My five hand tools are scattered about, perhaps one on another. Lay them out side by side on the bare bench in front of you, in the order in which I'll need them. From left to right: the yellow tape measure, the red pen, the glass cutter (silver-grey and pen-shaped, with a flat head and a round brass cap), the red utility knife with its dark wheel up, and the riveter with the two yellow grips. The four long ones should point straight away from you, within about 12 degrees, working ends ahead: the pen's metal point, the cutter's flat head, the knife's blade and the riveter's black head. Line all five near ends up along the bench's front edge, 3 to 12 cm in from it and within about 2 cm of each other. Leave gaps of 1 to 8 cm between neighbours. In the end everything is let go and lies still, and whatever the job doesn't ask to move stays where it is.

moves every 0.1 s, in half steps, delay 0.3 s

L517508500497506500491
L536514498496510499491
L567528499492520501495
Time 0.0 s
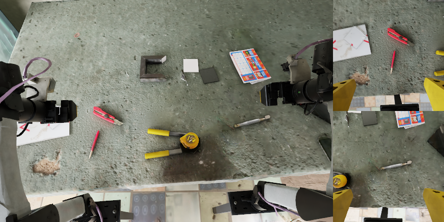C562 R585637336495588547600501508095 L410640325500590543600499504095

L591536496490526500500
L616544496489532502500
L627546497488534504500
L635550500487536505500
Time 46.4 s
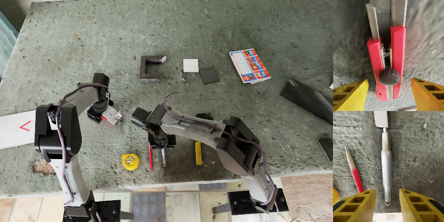C562 R491701316502600499600498507031 L418712359477597512453500412060

hold
hold
hold
hold
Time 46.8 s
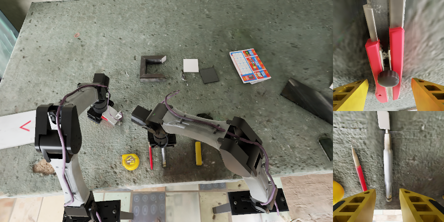C562 R491698317501600500600499507031 L418713359477597511453499412060

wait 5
L500500500500500500460
L500500500500500500460
L500500500500500500460
L501500498500500500466
L501500498500500500466
L501500498500500500466
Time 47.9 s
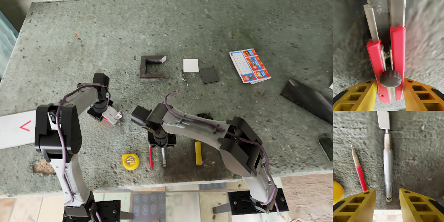C562 R491698317501600500600499507031 L418713359477597512453499412035

R519496504501500498540 L500478500
R536488508503502500540 L500458500500498500490
R572474516507502500540 L505420496500496500490
R596452527513504502523 L510382500500494500490
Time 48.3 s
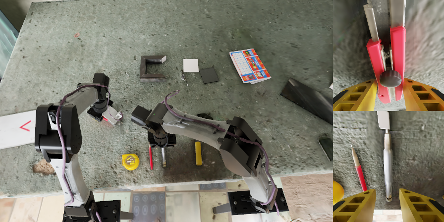C562 R491698317501600500600499507041 L418713359477597512453499412035

R617432539518504505514 L531372495506480499490
R630428545521504505500 L550376481507464500490
R640434545520502502500 L584412454507442500490
R644440543520500499500 L609442435503426502490
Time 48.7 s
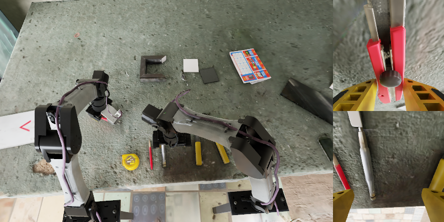C562 R502696317502600500600498505092 L418707358477597507454496411035

R643442540521498498500 L629462422503404502490
R645442537520498497500 L638464419505388503490
R649442532519498494500 L644468418508376503490
R651444529517496493500 L646480412503368502490
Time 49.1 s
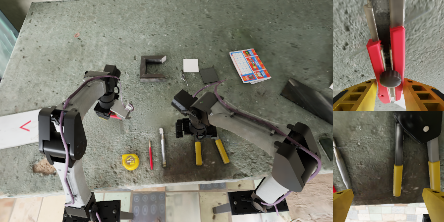C562 R524685324499600509600501500093 L432698353475597502475496403035

R651446526514494490500 L647486406500364503490
R649448525513494492500 L649486404499362502490
R641452522511492491500 L651484404499362502490
R631450522512490494500 L654482403499362502490
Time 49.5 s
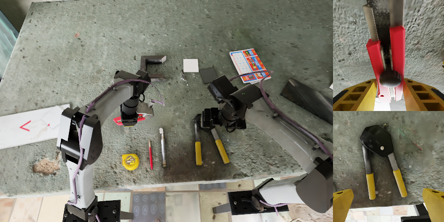C562 R548675330498598519600502496093 L457695342475596493526499403035

R607450522512488496500 L651482408497368500490
R589450524513488499500 L647482413497372500490
R562458517511486498500 L630484423496382502490
R545466512510488500500 L619488432496392502490
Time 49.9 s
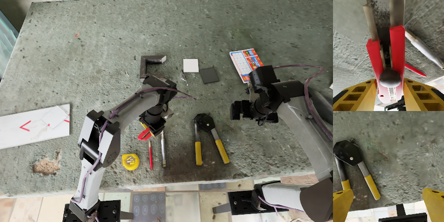C562 R573669334503597524600499492093 L481695329483597481576500435035

R521478508507490500500 L595514449496412502490
R508484506504492501500 L578538462497428500490
R498486506504494501500 L553558481498450499490
R498486506506496502500 L532572489500466500490
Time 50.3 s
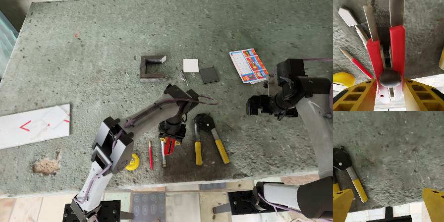C562 R584664336504596528600498494093 L501695318494596474598501480035

R500488507 L522560496501480498490
R500490507 L519542501502488497490
R500490507 L520526502503494495490
R501490506 L517518500503496495490
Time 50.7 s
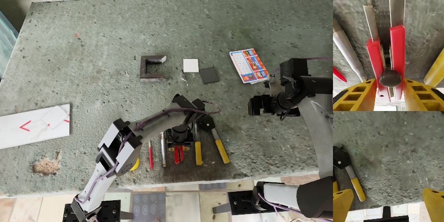C562 R585663336503596528600498497093 L507705314498596472600503503035

R501492506 L514518498
R500494503 L511520495
R500496503 L511514495
L510506493
